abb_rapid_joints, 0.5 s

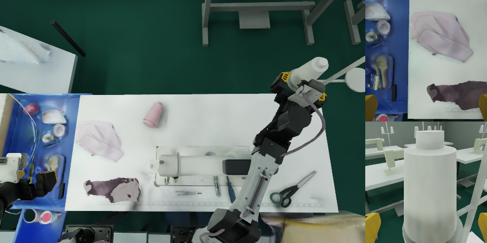R joints -31 120 108 9 1 0, 549 -565 344, 85 -53 -6, -53 -85 0, 94. L joints 14 76 97 -84 7 12, 271 277 305, 46 0 -89, 0 -100 0, 94. Camera 296 -202 928, 22 3 -98, 0 -100 -3
T_ROB_R: MoveAbsJ [-31.3,119.7,107.8,8.6,0.8,-0.3], vmax, fine, tool0;
T_ROB_R: g_MoveTo 94.0;
T_ROB_L: MoveAbsJ [13.7,76.3,96.6,-83.7,6.5,12.1], vmax, fine, tool0;
T_ROB_L: g_MoveTo 93.9;

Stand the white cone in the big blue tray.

T_ROB_R: MoveAbsJ [-31.5,127.5,118.6,4.4,0.4,-0.5], vmax, fine, tool0;
